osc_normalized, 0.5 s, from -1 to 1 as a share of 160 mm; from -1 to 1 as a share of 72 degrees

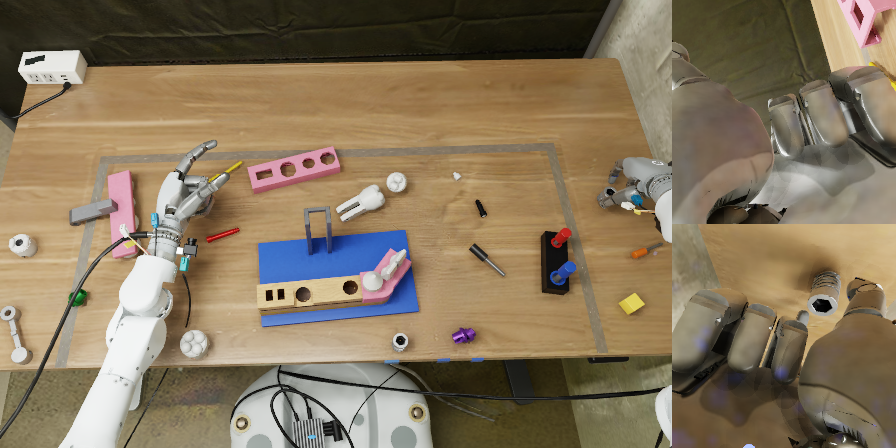R 608 -607 34, 0 1 -100, -81 59 1, 49, tips -67 -136 229, -65 -197 230, -31 -146 129, -10 -149 126, 9 -156 117. L 642 181 162, 35 -92 14, 88 27 -40, 95, tips -64 112 217, -67 226 217, -20 149 122, 1 151 118, 20 157 110. Camera 107 0 1036, 42 -2 -91, -6 -100 0

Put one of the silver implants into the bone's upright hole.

[-0.001, 0.003, 0.000, -0.003, 0.000, 0.005, 1.00, 0.038, -0.082, -0.017, 0.036, 0.089, -0.014, 0.000, 0.000, 0.000, 0.000, 0.000, 0.000, 0.000, 0.000, 0.000, 0.000, 0.000, 0.000, 0.000, 0.000, 0.000, -1.00, 0.000, 0.000, 0.000, 0.000, 0.000, 0.000, 0.000, 0.000, 0.000, 0.000, 0.000, 0.000, 0.000, 0.000, 0.000]
